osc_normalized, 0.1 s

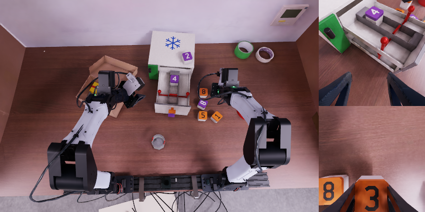R 428 -268 67, 50 -8 -86, -14 -99 1, 40. L 383 112 151, 41 -67 -62, -85 -52 0, 48. Camera 29 34 894, 36 -1 -93, -2 -100 0

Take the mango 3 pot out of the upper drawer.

[0.000, -0.001, -0.017, 0.000, 0.000, 0.000, 0.57, 0.000, 0.000, 0.000, 0.000, 0.000, 0.000, -0.01]
